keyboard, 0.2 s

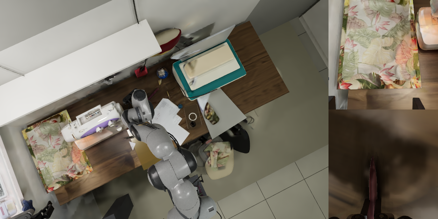R -173 1475 157, -12 98 -13, 70 18 69, 8. L -603 1106 -357, -17 90 41, 91 -1 41, 88. Camera 1489, 0 99 11, 100 0 0

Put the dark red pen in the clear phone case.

R> d4 r30 s1 l1 x8
